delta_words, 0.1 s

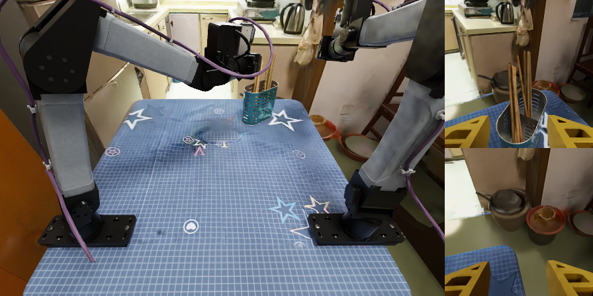R 371 211 746, 19 42 89, 98 1 -21, 39. L 78 203 640, 45 13 89, 89 -4 -45, 40. Camera 478, 0 66 76, 100 0 0

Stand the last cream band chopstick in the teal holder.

R right 0 tipaway 0 open 1 L left 6 up 9 near 9 ccw 1 tipright 1 open 1
